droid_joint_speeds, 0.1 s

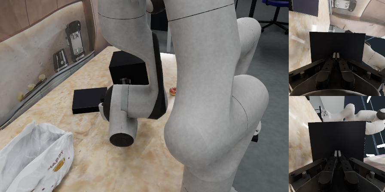R joints -15 57 -24 -87 51 49 70, 435 -314 137, -38 93 1, 18 7 98, 1. L joints -25 22 -1 -154 -137 93 32, 368 -142 135, 37 -93 -1, 18 6 98, 1. Camera -3 623 631, 31 -78 -55, -93 -37 0

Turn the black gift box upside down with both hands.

[0.08, -0.02, -0.13, -0.11, 0.00, 0.00, 0.57, 1.00, 0.06, 0.02, -0.09, -0.01, 0.02, 0.00, -0.70, 1.00]
